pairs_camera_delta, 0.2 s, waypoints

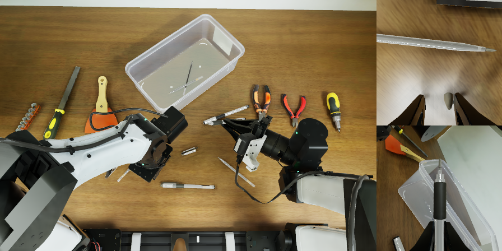R 96 -4 651, -85 -42 30, 25 -85 -47, 10. L -95 112 738, -5 37 93, 54 -77 34, 27. Camera 747, 1 -36 -93

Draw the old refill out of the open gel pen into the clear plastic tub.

R: position x=+0 y=+0 z=+1 rotation rx=+0.2 ry=-0.2 rz=-0.4 grip=-10 | L: position x=+5 y=-19 z=-33 rotation rx=+1.8 ry=+3.1 rz=+3.8 grip=-6
